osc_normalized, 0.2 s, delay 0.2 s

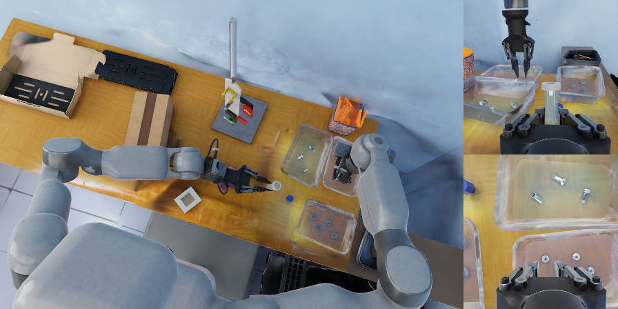R 504 -431 41, 0 0 -100, 100 -7 0, 28. L 385 -216 87, 13 -92 -36, -99 -14 0, 22. Camera 123 -169 1282, 26 9 -96, 31 -95 0

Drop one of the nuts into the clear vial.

[0.003, 0.001, -0.048, 0.000, 0.000, 0.000, 0.40, 0.000, 0.000, 0.000, 0.000, 0.000, 0.000, 1.00]
